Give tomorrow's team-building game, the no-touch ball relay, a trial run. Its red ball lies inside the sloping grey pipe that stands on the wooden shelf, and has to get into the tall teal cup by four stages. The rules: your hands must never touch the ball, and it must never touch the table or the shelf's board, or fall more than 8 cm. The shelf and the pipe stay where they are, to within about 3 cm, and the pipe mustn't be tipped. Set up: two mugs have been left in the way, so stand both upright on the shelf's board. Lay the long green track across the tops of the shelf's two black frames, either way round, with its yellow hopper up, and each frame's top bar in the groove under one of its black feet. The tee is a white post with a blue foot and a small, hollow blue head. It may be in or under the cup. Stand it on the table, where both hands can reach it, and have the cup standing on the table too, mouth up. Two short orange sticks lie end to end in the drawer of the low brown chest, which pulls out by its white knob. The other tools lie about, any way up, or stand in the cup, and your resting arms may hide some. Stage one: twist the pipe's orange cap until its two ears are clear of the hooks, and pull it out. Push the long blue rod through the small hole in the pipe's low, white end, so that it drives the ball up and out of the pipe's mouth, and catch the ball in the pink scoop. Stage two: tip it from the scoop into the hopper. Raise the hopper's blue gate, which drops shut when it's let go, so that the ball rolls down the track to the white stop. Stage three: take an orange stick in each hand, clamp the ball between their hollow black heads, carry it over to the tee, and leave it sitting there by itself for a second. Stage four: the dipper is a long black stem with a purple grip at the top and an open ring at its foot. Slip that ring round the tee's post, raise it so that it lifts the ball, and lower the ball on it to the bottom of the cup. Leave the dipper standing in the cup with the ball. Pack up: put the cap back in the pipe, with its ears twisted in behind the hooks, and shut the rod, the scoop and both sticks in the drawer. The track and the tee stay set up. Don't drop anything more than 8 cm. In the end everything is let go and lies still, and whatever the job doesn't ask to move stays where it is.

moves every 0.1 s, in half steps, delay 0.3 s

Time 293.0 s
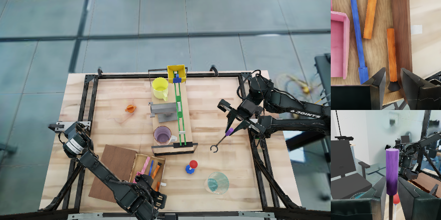C566 R556678305436501424424500564013 L479744255531595508592473471020

hold
hold
L506492499504504495505
L510486497508506493505
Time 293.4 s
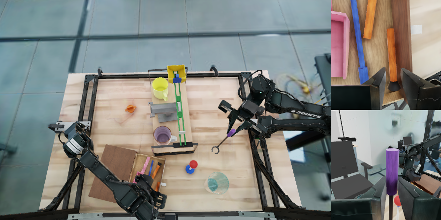C566 R556678304436501423423499564013 L479744255531595508592473471020

L516474496514510488515
L519466494517514486513
L523458492521516484511
L520456491522516483500
L518462495519514485500
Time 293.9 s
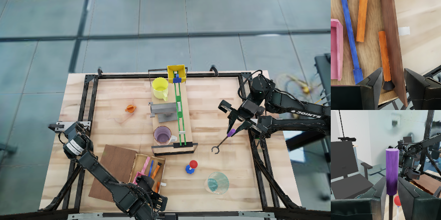C566 R556678304436501423423499564013 L482741254537592512588469464033

L515466494515512487500
L507480496509506492500
L502492499
hold
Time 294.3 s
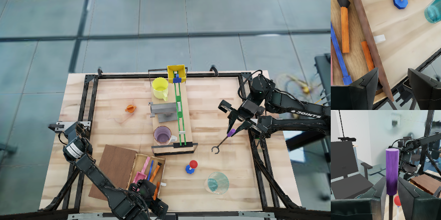C566 R556678304436501423423499564013 L486732252549585519579466449040

hold
hold
L504500500502502496500
L515500498511508491500
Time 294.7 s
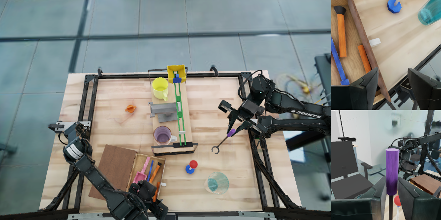C566 R556678304436501423423499564013 L486731251551584521578466447040

L528500496525514483500
L539496492538520474500
L541492488547522469500
L539486487553522468500
L533480488557516467500
